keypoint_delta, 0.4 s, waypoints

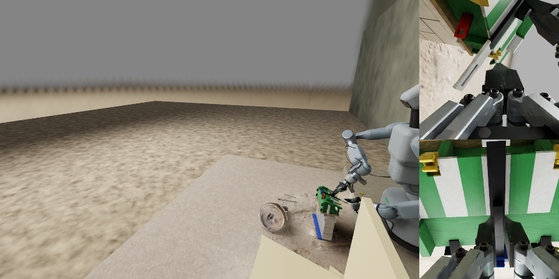R 989 897 1503, -55 82 18, -31 0 -95, 10. L 1068 917 1463, -34 25 90, -22 -96 18, 0. Camera 1219, 0 28 96, 100 0 0

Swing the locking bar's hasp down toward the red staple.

R500500500497500490503500509 L496508507499500500499500500
